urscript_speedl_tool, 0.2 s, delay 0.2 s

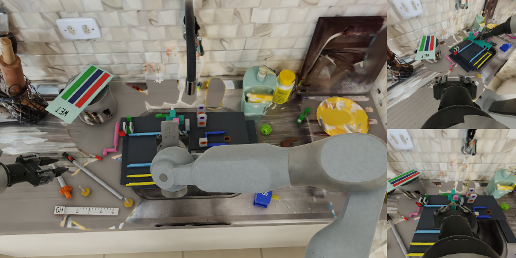R -63 822 447, -5 70 71, 100 1 5, 16. L -377 794 320, 38 79 48, 79 -1 -62, 42. Camera 952, 0 88 48, 100 0 0

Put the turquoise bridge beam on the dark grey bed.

speedl(in_tool([-0.002, -0.003, 0.001, 0.00, 0.01, 0.00]), a=5) # right
rq_move(255) # right
speedl(in_tool([0.000, 0.000, 0.000, 0.00, 0.00, 0.00]), a=5) # left
rq_move(146) # left
